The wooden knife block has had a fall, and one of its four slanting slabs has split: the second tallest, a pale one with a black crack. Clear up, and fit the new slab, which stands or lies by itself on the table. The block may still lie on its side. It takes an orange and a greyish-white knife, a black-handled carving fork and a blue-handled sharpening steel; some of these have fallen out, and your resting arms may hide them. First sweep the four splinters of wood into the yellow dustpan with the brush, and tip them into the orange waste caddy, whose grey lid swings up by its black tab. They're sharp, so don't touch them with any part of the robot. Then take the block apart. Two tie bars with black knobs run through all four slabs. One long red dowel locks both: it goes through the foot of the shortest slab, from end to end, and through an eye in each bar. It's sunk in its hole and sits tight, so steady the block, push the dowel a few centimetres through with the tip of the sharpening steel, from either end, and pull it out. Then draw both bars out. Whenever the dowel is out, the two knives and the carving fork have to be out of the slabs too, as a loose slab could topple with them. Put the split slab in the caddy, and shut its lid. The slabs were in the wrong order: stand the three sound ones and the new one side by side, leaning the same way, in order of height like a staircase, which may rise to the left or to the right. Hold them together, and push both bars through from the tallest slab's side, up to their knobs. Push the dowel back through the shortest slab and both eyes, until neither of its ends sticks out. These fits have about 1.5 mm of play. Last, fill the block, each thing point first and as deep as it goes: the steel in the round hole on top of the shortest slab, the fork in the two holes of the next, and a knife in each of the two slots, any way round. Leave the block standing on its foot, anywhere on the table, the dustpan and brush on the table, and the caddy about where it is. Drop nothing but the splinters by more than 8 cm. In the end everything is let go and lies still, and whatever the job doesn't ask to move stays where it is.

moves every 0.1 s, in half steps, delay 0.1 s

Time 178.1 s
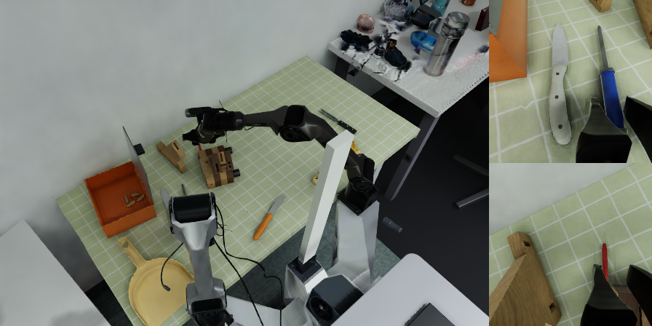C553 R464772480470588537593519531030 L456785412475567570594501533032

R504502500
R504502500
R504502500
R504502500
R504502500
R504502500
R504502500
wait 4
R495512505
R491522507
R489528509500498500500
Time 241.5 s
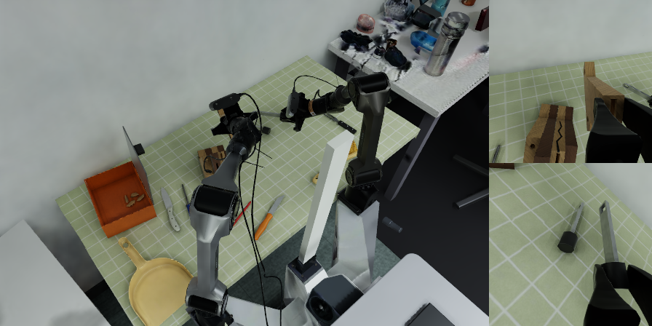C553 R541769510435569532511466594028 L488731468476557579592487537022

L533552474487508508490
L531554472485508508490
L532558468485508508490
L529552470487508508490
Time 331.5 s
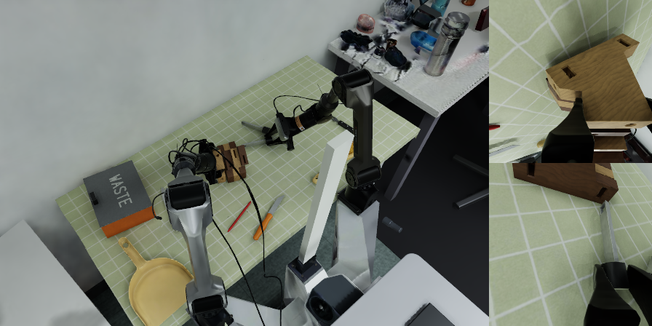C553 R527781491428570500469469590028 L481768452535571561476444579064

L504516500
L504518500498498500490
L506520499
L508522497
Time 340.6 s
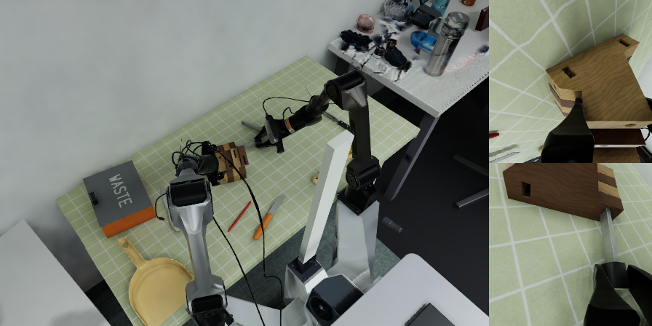C553 R517781488428569498467468589028 L483771453534572561477444580064

R477498493
R479500492
R479500494498500502490
R477500495
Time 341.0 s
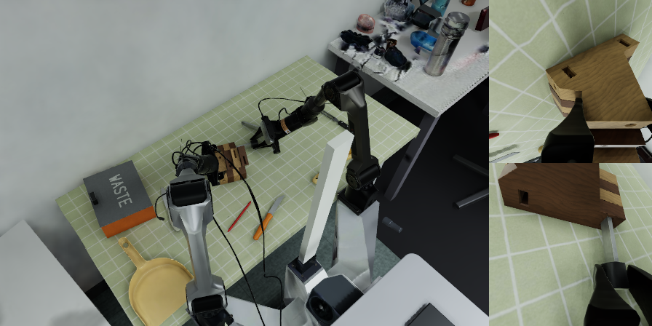C553 R513781487428569497466468588028 L483771453534572561477444580064

R477498495
R477498495
R477498495
R477498495
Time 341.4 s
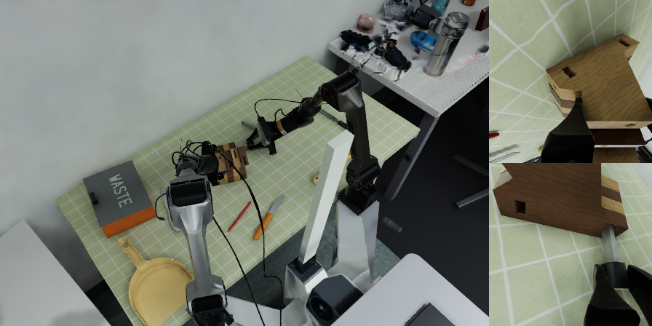C553 R510781486427569497465467588028 L483771453534572561477444580064

R477498495
R477498495498500500490
R479498494
R479498494
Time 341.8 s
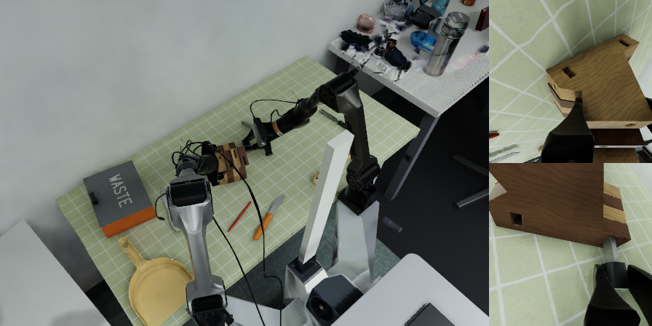C553 R506781485427569496465467588028 L483771453534572561477444580064

R479498494
R479498494
R477498493
R479498492
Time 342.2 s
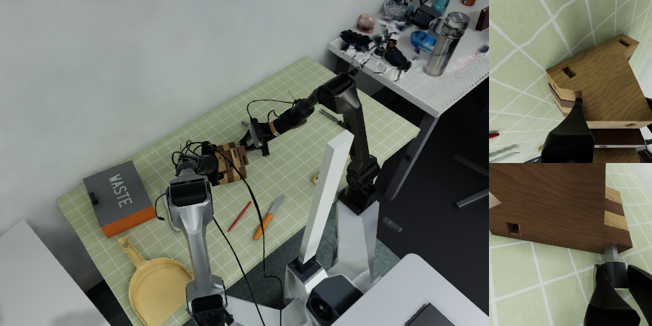C553 R504781484428569497465467588028 L483771453534572561477444580064

R479498492
R481498494
R483498494
R489498495
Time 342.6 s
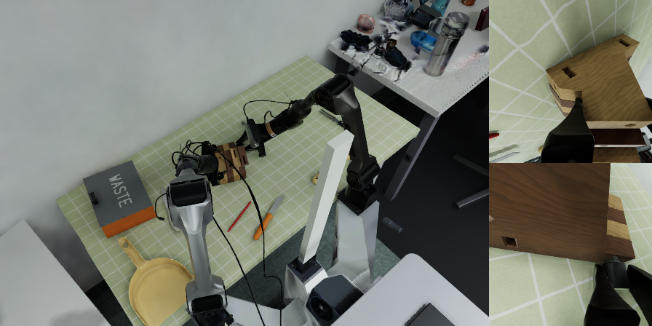C553 R501781483428569497465468588028 L483771453534572561477444580064

R494498497
R496498498
hold
hold
R498498498498498500515
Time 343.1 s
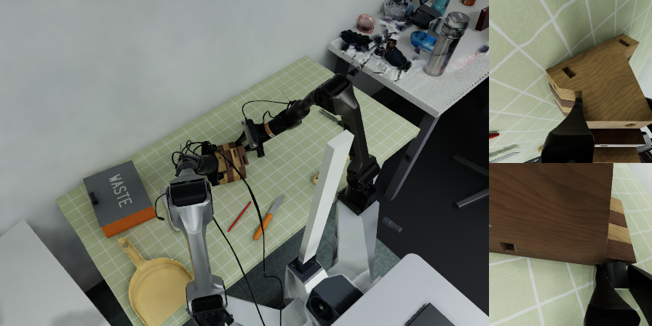C553 R500781483428569497465468588028 L483771453534572561477444580064

R498498498498498500515
R500498500498498500511
R498498500
hold
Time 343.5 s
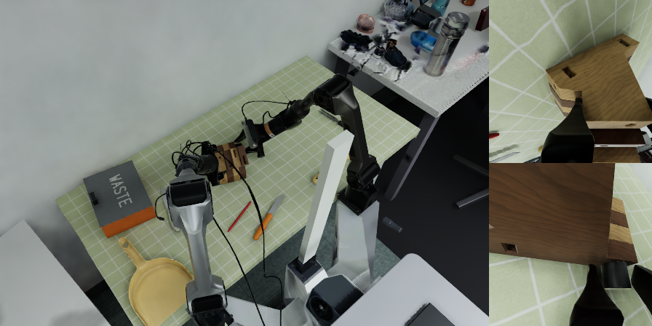C553 R500781483428569496465468588041 L483771453534572561477444580064

hold
hold
hold
hold
hold
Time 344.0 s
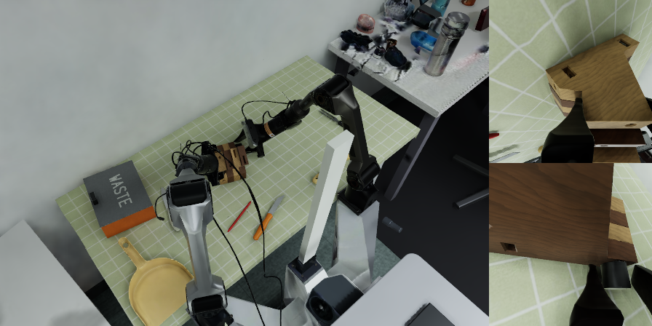C553 R500782483428569496465469588042 L483771453534572561477444580064

hold
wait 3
R520480500
R542464501
R558454509498514500500
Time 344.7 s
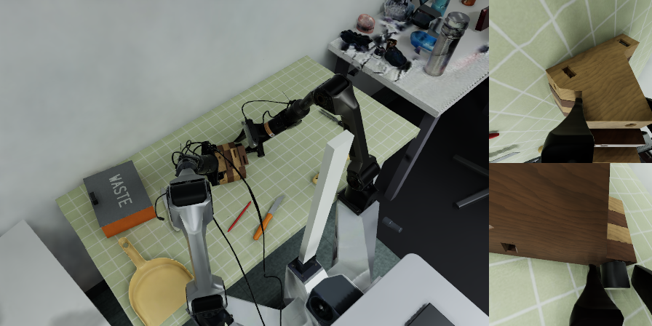C553 R500780483427569495464469588042 L483771453534572561477444580064

R571460522495528495500
R571472534491542493500
R568482544491550491500
R566494548491554491500
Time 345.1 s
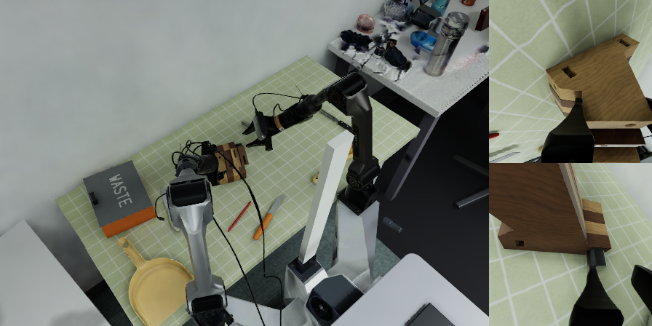C553 R508772485427568502475470592042 L483771453534572561477444580064

R567498550489556491500
R569508550489556491500
R570514548489558491500
R568522546489554491500
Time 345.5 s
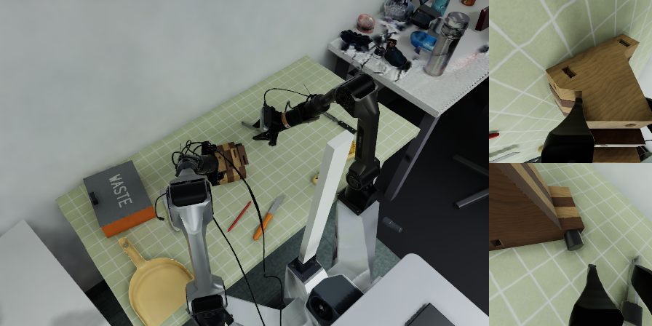C553 R516770491431570518500476597042 L483771453534572561477444580064

R563524541491548491500
R556524533493540491500
R550522526495532491500
R545520519495526491500
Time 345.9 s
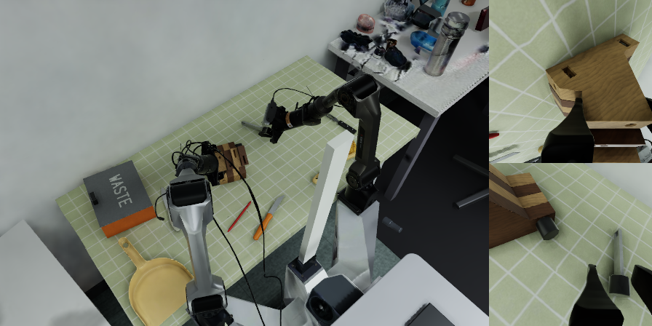C553 R522772496437572530523481595042 L483771453534572561477444580064

R540520515497522492500
R538522512497518492500
R537522510497518490500
R537524508495518491500
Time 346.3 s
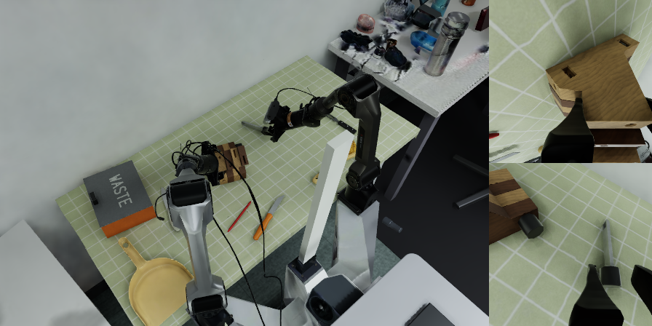C553 R525773499440572536533481593042 L483771453534572561477444580064

R537526506493516491500
R531524502493512491500
R526522497495508491500
R524522495495506491500
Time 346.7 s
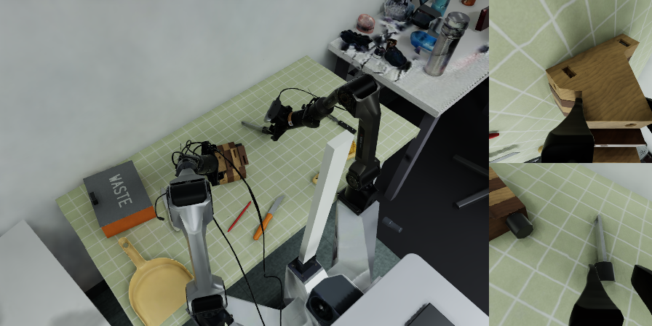C553 R527774500443573539538482591042 L483771453534572561477444580064

R524520495495504491500
R521520493495502491500
R521520491495502493500
R521520493495504493500
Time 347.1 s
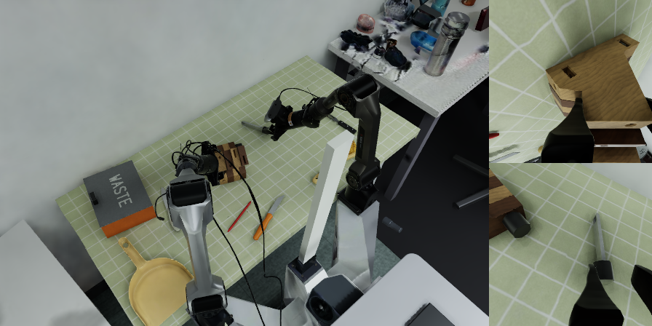C553 R527774500444573539539482590042 L483771453534572561477444580064

R521518493495504493500
R519518494495502493500
R519518494495504493500
R519518494495502493500
R519518494495502493500
R519518494495502493500
R519518494495504493500
R519518494497504492500
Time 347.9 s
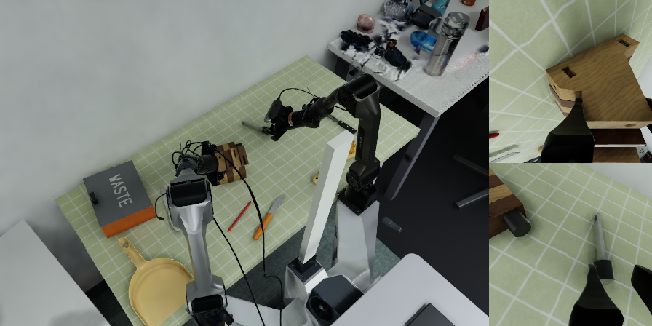C553 R528774500444573539539482590042 L483771453534572561477444580064

R517516494497502492500
R515514494497502492500
R515514494497502494500
R515514494497502494500
